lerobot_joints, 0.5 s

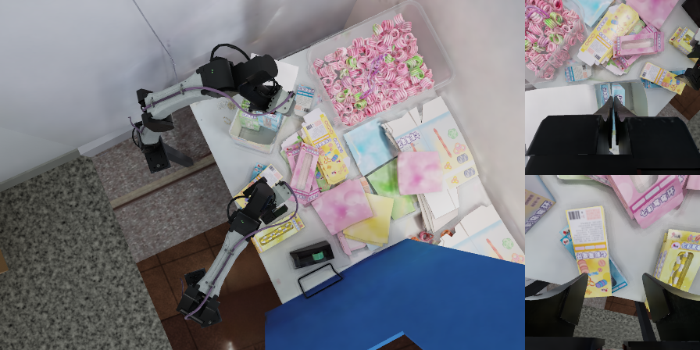R joints 41 107 83 -35 10 21, 344 -34 105, 49 20 -85, 31 -95 -5, 86. L joints -6 117 142 -75 25 28, 458 205 318, 53 -49 -69, -68 -73 -1, 2. Camera 339 -25 1284, 2 6 -100, 94 -33 0
{"right_j1.pos": 40.6, "right_j2.pos": 107.4, "right_j3.pos": 82.9, "right_j4.pos": -35.2, "right_j5.pos": 9.6, "right_j6.pos": 20.8, "right_grip.pos": 99, "left_j1.pos": -6.3, "left_j2.pos": 117.5, "left_j3.pos": 142.4, "left_j4.pos": -74.8, "left_j5.pos": 25.3, "left_j6.pos": 28.0, "left_grip.pos": 2}

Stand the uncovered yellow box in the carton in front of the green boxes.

{"right_j1.pos": 45.1, "right_j2.pos": 111.6, "right_j3.pos": 90.8, "right_j4.pos": -38.9, "right_j5.pos": 12.4, "right_j6.pos": 24.3, "right_grip.pos": 100, "left_j1.pos": -6.3, "left_j2.pos": 117.5, "left_j3.pos": 142.4, "left_j4.pos": -74.8, "left_j5.pos": 25.3, "left_j6.pos": 28.0, "left_grip.pos": 0}
